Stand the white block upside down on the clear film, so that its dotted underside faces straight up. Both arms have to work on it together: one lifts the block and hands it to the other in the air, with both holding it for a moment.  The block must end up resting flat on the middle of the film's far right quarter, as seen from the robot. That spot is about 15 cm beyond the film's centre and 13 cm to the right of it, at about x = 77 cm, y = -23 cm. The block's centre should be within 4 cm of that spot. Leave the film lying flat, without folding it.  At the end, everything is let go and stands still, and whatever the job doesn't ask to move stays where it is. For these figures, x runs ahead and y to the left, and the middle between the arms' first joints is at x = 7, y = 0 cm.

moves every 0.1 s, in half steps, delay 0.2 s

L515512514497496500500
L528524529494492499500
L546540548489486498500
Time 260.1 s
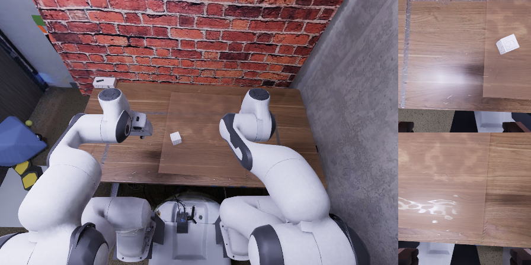C560 R553705364499600498600501502078e556617251 L430704361499600501600501499078e431618247

L561556562485482496500
L569566574481482494500
L558560565482484495500
L557562567482484495500
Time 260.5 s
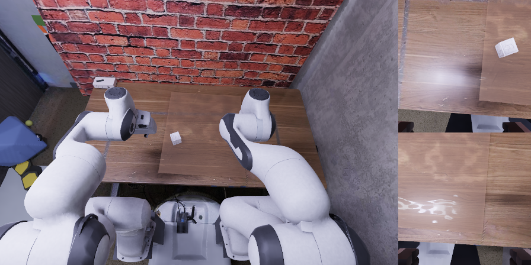C560 R553705364499600498600501502078e556617251 L435706365499600499600501505078e431616253

L557562567482482495500
L564564570482480495500
L556554558485484496500
L557558560484484494500
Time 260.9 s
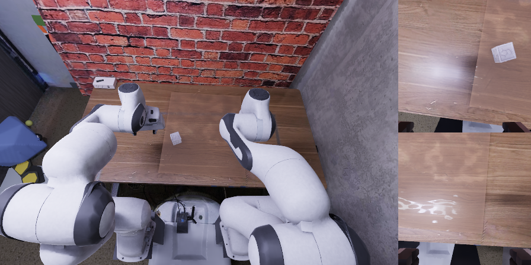C560 R553705364499600498600501502078e556617251 L442714373501600492599500511078e432612269

L558562562485482493500
L563566565484480494500
L554558555487484495500
L555564557485484496500
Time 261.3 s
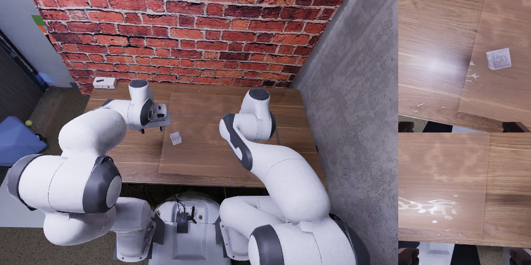C560 R553705364499600498600501502078e556617251 L450721381503599485598500519078e433611286

L556570558484482494500
L561574562484480494500
L552564554487482495500
L552572554487482495500
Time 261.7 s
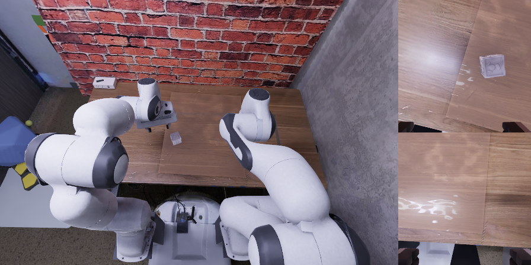C560 R553705364499600498600501502078e556617251 L455728387505598480597500525078e434613298

L554576552487482495500
L556582556487480495500
L549570546488484496500
L544574542490488497500
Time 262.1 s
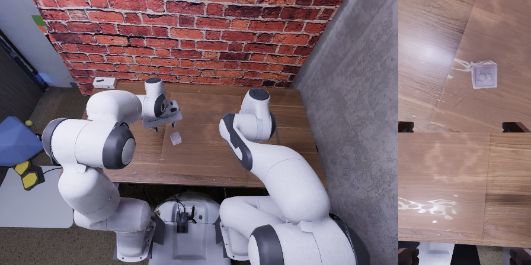C560 R553705364499600498600501502078e556617251 L462737394508596475594500533078e436618312

L539570538493492497500
L536566533495492496500
L531558527498494497500
L525552522498494497500
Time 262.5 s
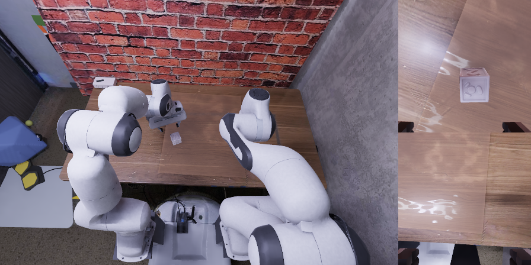C560 R553705364499600498600501502078e556617251 L466746399509596472593501535078e437623322

L522546517498494497500
L519540513499494498500
L518536512
L518534512
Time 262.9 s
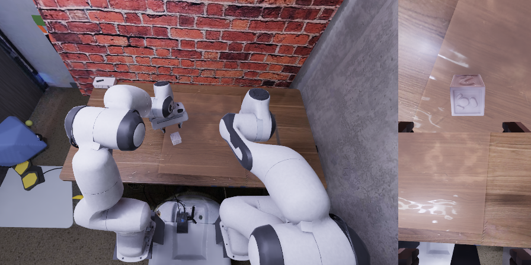C560 R553705364499600498600501502078e556617251 L468751401510595472593501536078e438626326

L516528508
L514530510
L513532508
L513530508
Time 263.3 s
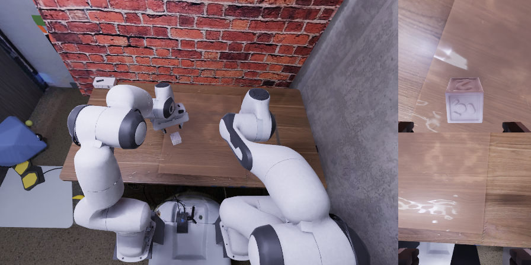C560 R553705364499600498600501502078e556617251 L469753401510596472593500536078e438627328

L512526506
L512522506
L512518506
L512516506
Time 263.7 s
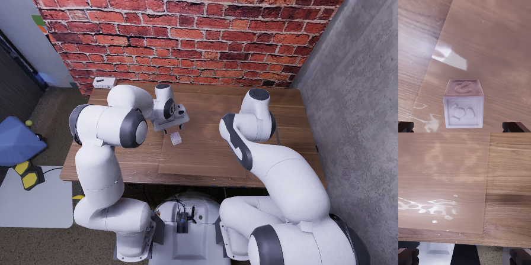C560 R553705364499600498600501502078e556617251 L469755401510596472593500536078e438628330

L512516506
L511516505
L508512504
L504508502
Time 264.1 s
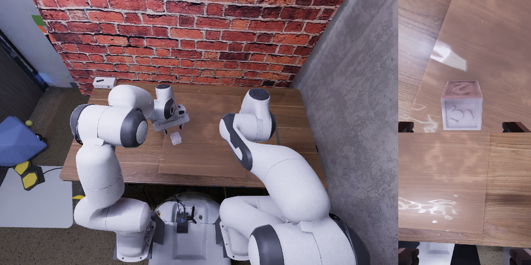C560 R553705364499600498600501502078e556617251 L470756402511595472593501537078e439629330

hold
hold
L497494500
L497494500
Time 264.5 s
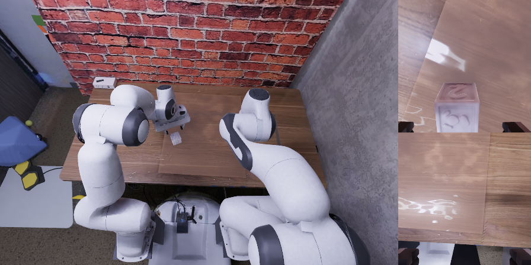C560 R553705364499600498600501502078e556617251 L471758402511595472592500538078e439630332

L498494497
L498496497
L498496497
L498496497
L498496497
L498496497
L498496497
L498496497
L498496497
L498496497
L497496495
L497498495
L497500495
L497500495
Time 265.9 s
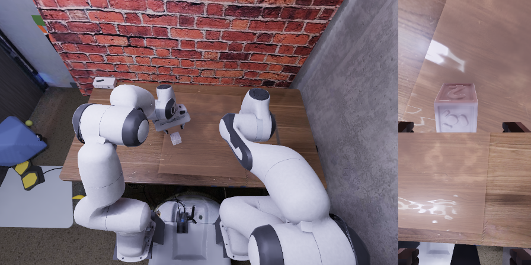C560 R553705364499600498600501502078e556617251 L471757403511595472592500538078e439630332

L497500495
L498500497
hold
hold
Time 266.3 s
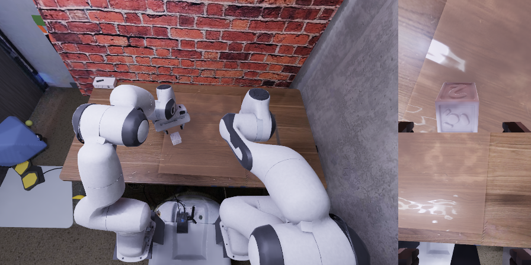C560 R553705364499600498600501502078e556617251 L471757402511595472592500538078e439630332

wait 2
L501522494
L502540489
L504546488
L506554491
L509556496
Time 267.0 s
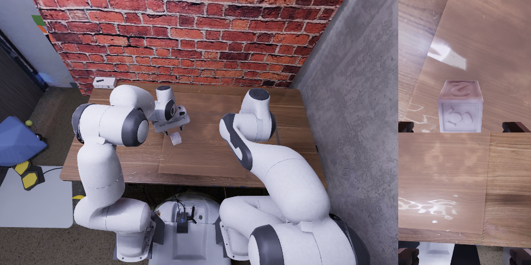C560 R553705364499600498600501502078e556617251 L470759401511595471592501538078e439630332

L513556501
L514552502
L515544507
L515538507
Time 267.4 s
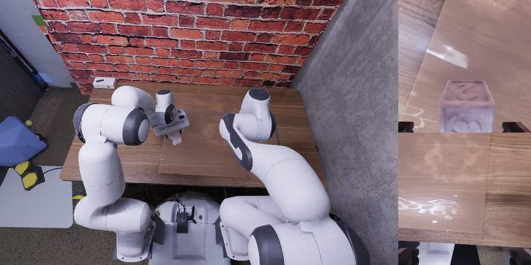C560 R553705364499600498600501502078e556617251 L469763398511595471592501539078e439631333

L515536507
L516538506
L515536504
L515536504
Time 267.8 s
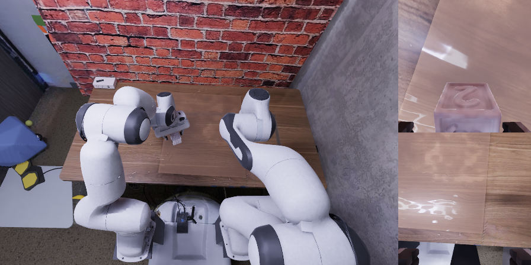C560 R553705364499600498600501502078e556617251 L470767398511595471592501539078e439632335

L513534505
L515528507502502499495
L513526508502502499495
L514522510502502499493
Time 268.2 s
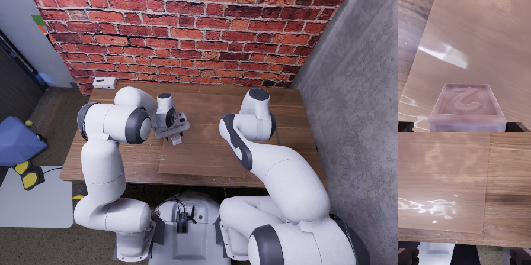C560 R553705364499600498600501502078e556617251 L470769397511595471592502539074e440633335

L514522510
L512522511
L512520511502502499505
L510516510
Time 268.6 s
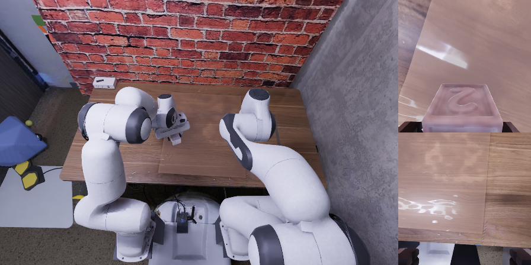C560 R553705364499600498600501502078e556617251 L470769397511595471592502539063e440634336

L505508511
L501502509
L499498506502500499495
L497496502502502499495
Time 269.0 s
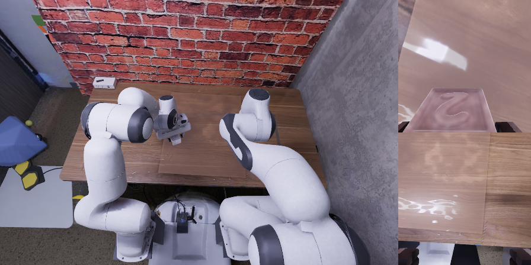C560 R553705364499600498600501502078e556617251 L472772398511595471592501538065e441635337

L497496500500502500491
L496496498499500498491
L496496498500500500491
L496496498500500500491
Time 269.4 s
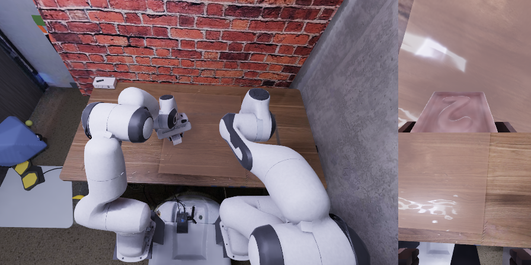C560 R553705364499600498600501502078e556617251 L472772398511595472593501538052e441636338

L496496498500500500495
L498496497500500500495
L498496497500500500495
L498496497500500500506
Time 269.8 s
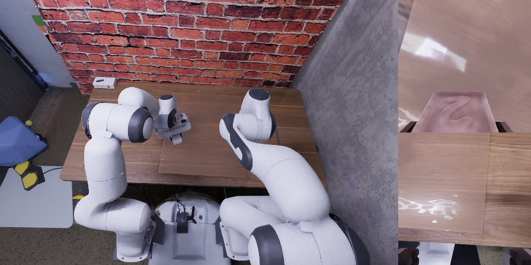C560 R553705364499600498600501502078e556617251 L472772398511595472593500538052e441636338

L498496497
L498496497
L498496497
L498496497
L499496496
L500496497
L500496497
L499498496
L501498494
L501498494
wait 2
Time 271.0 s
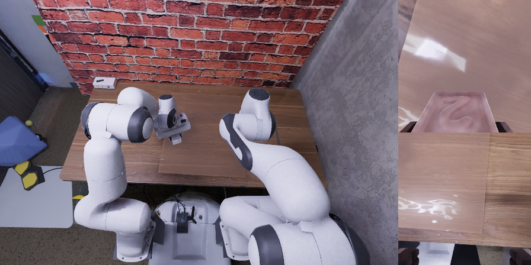C560 R553705364499600498600501502078e556617251 L471772398511595472593500538052e440635338

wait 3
R496504508495504503500 L503482500
R494508516489508508500 L503462500500500497500
R487514534477516516500 L504442502504500485500
R480522548466522521500 L503426500510500473500
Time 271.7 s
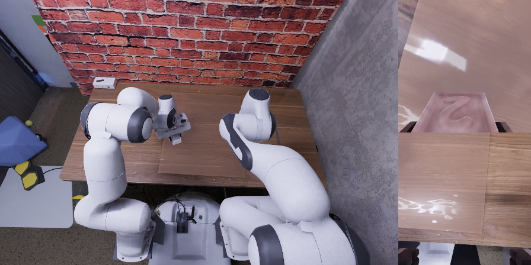C560 R553705364499600498600501502078e556616252 L472770398511595472593500538052e440634336

R476530563457528526500 L499424498513502464500
R476536573452528526500 L493430497515502462500
R473540580451528527500 L492436499517500461500
R473542580451528527500 L496442501520500462500
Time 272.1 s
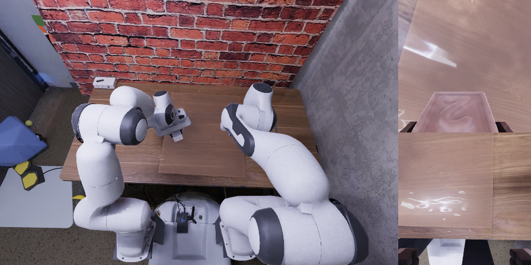C560 R551706367489599488599510492078e556614261 L474761399525594475592486537052e437630332

R469540578452528526500 L501446502520500462500
R470536575452528526500 L503446505521500463500
R467534575454528525500 L506446505520500462500
R469532574455528527500 L506444505518500463500
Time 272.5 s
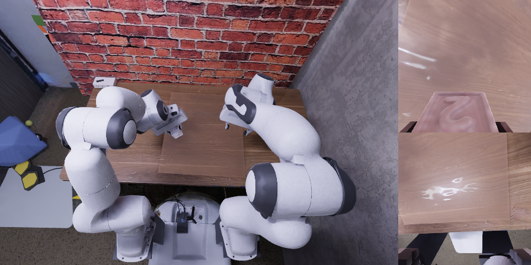C560 R547711377471590468594521473078e557611285 L474750399547587484585460534052e431624325

R469532574455528527500 L511442505517500461500
R470532572455528527500 L512440506517500461500
R470532572455528527500 L517440507516500460500
R470532572455528527500 L520442508516502460500
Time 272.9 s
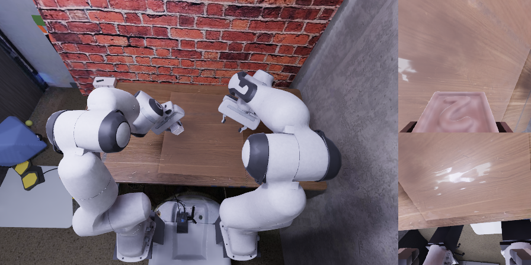C560 R543714384456579458587526458078e557614302 L475743400562578491576442531052e429622321

R472532571455528527500 L526446509516502460500
R472532571455528527500 L530450511516502460500
R471532570455526527500 L537456511516500460500
R470530568456526528500 L544462513517500458500
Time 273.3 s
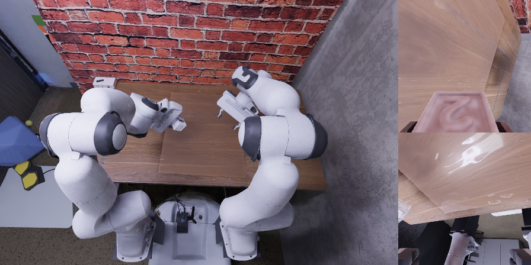C560 R538717392440563451576527441078e558620318 L479735401578563497562425525052e427620318

R466530566456526528500 L548470515517500458500
R463530565456526528500 L552478515516502457500
R458528562456526528500 L555488515513502456500
R455528558456526528500 L556498517513502456500
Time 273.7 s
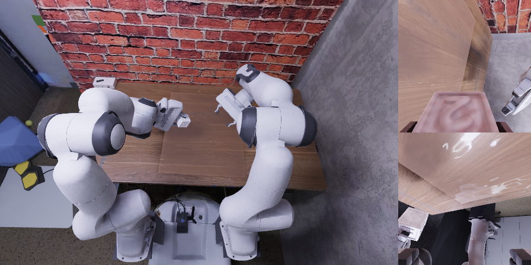C560 R532721401424542450562522425078e559629333 L487727402590544503543411516052e426621319

R450524550459526529500 L554504521513502456500
R454520542462522527500 L552506525512502458500
R461516532469518522500 L542506529511500463500
R467510523472514520500 L536506531509500467500
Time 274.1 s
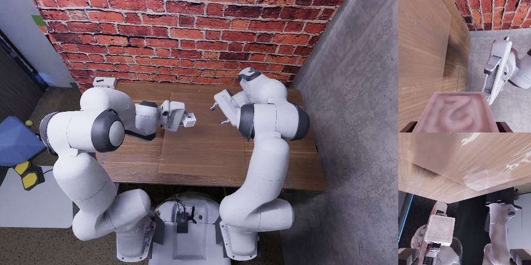C560 R526724406415525454550514415078e561636340 L494726401596528504527404509052e425623322

R472506520477512516500 L531504530506500471500
R474502516479512515500 L527504528504500475500
R480502514482510513500 L521504527504500478500
R481502508485510513500 L519504523503500480500
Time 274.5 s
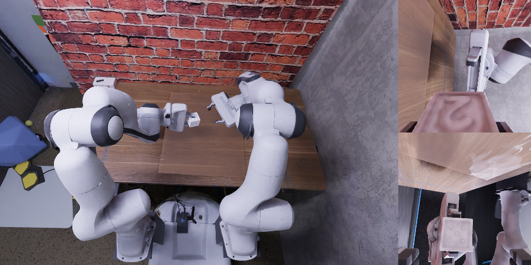C560 R520726409410512459542507410078e561640344 L499726402599513505513401503052e422627328

R482502505485510513500 L519504523503500480500
R484502502485510513500 L518504522502500482500
R484504499485508513500 L516506523503500483500
R488504496486508512500 L515506521501498484500
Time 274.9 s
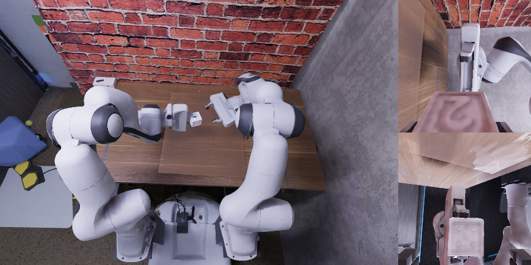C560 R518725410408508461539504408078e561641345 L501725402600508505508400501052e421629330

R492504499487506509500 L511506522501498487500
R494502499490504507500 L508506521499498488500
R498502501493504507500 L505506521499500491500
R498502501493504507500 L505506521499500491500
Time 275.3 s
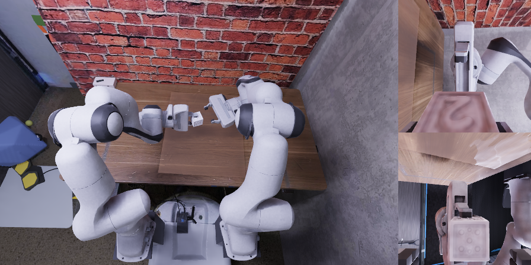C560 R516726409407504463537502407078e561641345 L503725402600504505504400500052e420630332

R498502501493504507500 L504506519499500491500
R498502501493504507500 L504508517499500491500
R498504501495502506500 L502508510
L501508504
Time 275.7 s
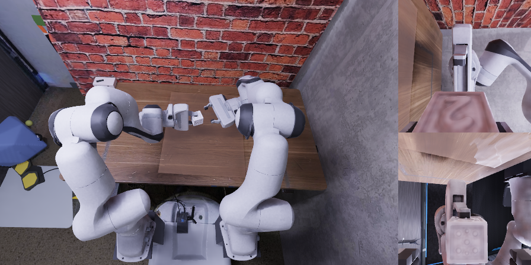C560 R516725410407502464536501407078e562641345 L503725404600501506501400500052e420632333

hold
hold
L499496496
R500496503 L498494494
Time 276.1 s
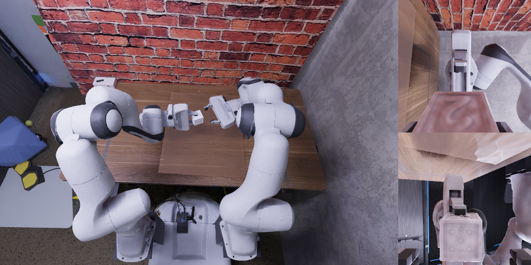C560 R516726409406499465535500406078e562642346 L504727406600498506498400501052e418634336

R500496503 L498496494
R500496503 L498498494
R500496503 L497496495
L497496495
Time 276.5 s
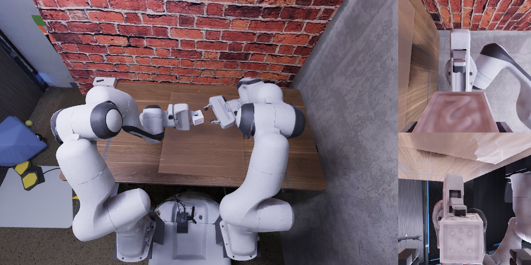C560 R516726409406499465535500406078e562642346 L504726406600498506498400500052e418634336

L498496497
L498496497
L498498497
L499500496
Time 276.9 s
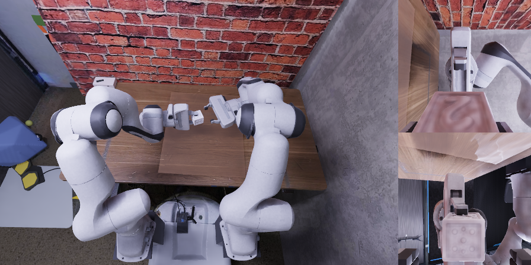C560 R516726410406499465535500406078e562642346 L504726405600499505499400500052e418634336

L499502496
L498504494
L499504496
L498502497
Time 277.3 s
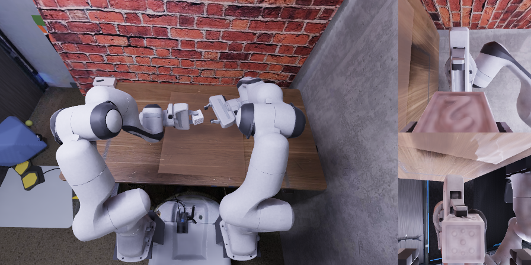C560 R516726410406499465535500406078e562642346 L504726405600499505499400499052e418633335

hold
hold
hold
hold
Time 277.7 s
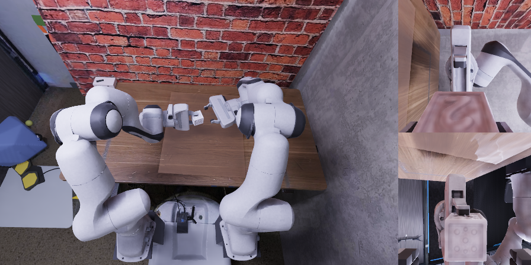C560 R516726410406499465535500406078e562642346 L504726405600499505499400500052e418633335

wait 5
R485500493
R471500486
R455500481
R445498478
R446498479
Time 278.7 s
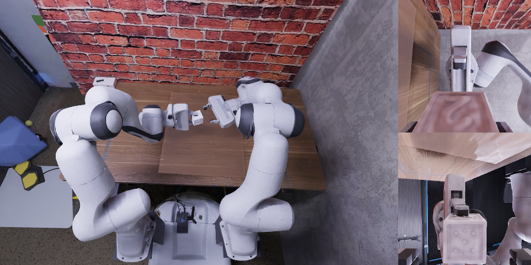C560 R514726409407499463537500407078e562642346 L503726405600500505500400500052e418633335

R460498484500506497500
R469498487502508499500
R478496489502508499500
R479498491502510499500
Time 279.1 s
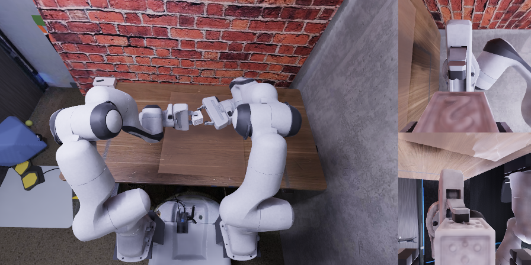C560 R507726407408499461539500408078e559641346 L503726405600500505500400500052e418633335

R479498491502510499500
R476498490502508499500
R476498490502508499500
R479500491502508499500
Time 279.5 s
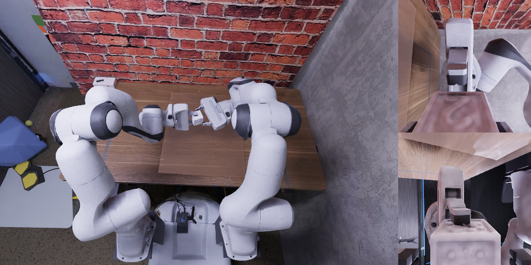C560 R504726405408500462538499408078e558640345 L503726405600500505500400500052e418633335

R483500493502508499500
R487500495502508499500
R490500497503508500495
R493498497503508500495
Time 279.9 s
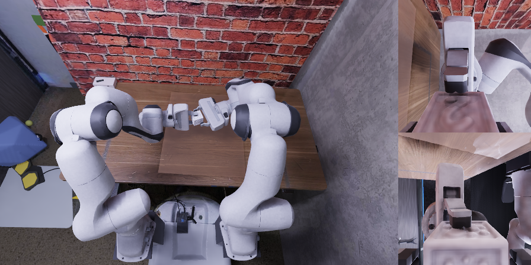C560 R502726404408500461539499408078e557640344 L503726405600500505500400500052e419633335

R494500499503508500492
R496500498503508500500
R496500498503508500500
R495498496503506500500
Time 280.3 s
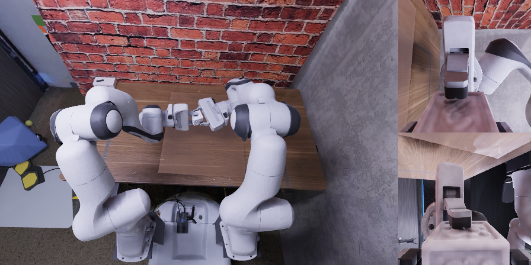C560 R501726404408500462538499408066e557639344 L503726405600500505500400500052e419633335

R497498495
hold
hold
R501500502500500500495
